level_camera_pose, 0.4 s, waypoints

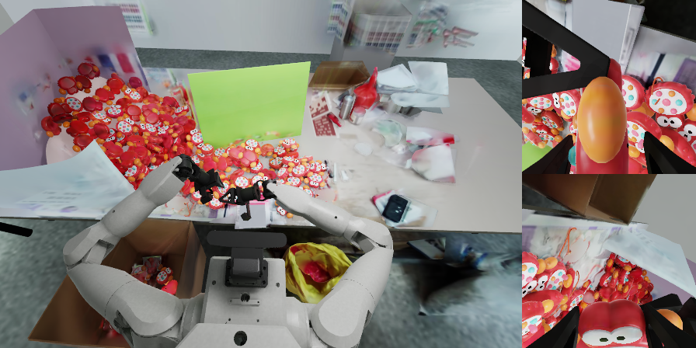R -134 904 580, -90 43 0, -39 -83 -39, 51. L -169 882 624, 48 87 14, -85 50 -18, 55. Camera 1097, 2 78 63, 100 -2 0
R467726395410543500461417461051 L458721406548587514415550482055

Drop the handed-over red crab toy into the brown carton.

R466726395410543500461417460035 L458720406549586514416551482015
